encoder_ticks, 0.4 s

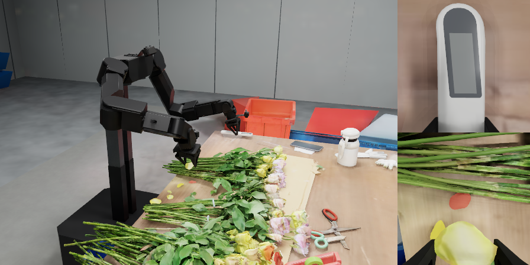R joints -65 56 74 -70 -47 69 39, 442 -347 104, 5 31 -95, 100 -9 2, 46. L joints 20 -16 0 86 16 -1 -85, 485 303 27, 36 -1 -93, 0 -100 1, 33. Camera 973 -1739 788, -31 89 -34, 94 33 0
1314,2690,2891,1247,1509,2831,2489,46,2273,1861,2051,3028,2235,2036,1082,33

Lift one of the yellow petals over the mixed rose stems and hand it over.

1338,2663,2902,1120,1397,2689,2528,44,2258,1840,2019,3018,2258,2058,1099,56
